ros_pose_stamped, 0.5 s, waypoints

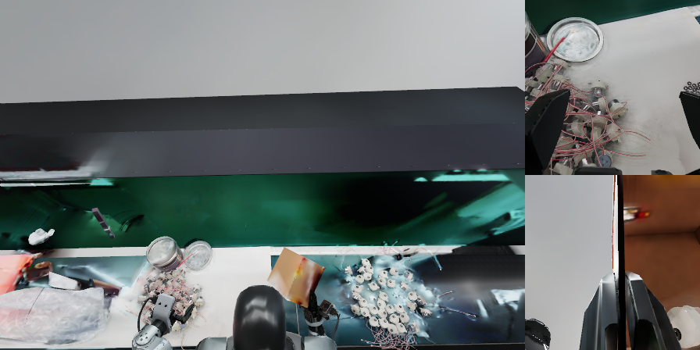R 189 -161 164, 74 13 66, 53 49 -69, 4. L 153 287 196, 76 -27 -59, -31 -95 3, 82. Camera -42 -5 1072, 66 1 -75, 0 -100 -2
right_pose: {position: {x: 0.1891, y: -0.1614, z: 0.1637}, orientation: {x: -0.257, y: 0.321, z: -0.434, w: 0.801}}
right_gripper: {position: 0.0040}
left_pose: {position: {x: 0.1529, y: 0.2867, z: 0.1964}, orientation: {x: 0.882, y: -0.135, z: 0.444, w: 0.084}}
left_gripper: {position: 0.0818}

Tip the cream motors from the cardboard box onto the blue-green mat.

right_pose: {position: {x: 0.1987, y: -0.1797, z: 0.1622}, orientation: {x: -0.234, y: 0.348, z: -0.400, w: 0.815}}
right_gripper: {position: 0.0000}
